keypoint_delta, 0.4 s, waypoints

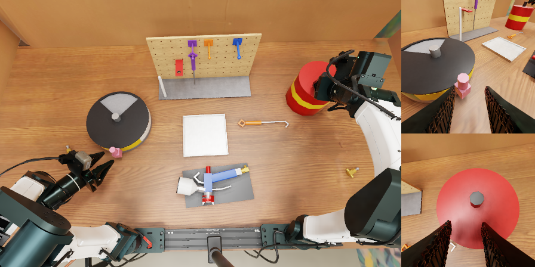R 374 632 381, 3 77 63, 100 4 -9, 42. L -311 707 166, 59 39 71, 79 -8 -61, 42. Camera 801, -1 94 34, 100 1 0

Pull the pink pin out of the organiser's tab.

R509487522510504496501499497 L482500506498509493510501493
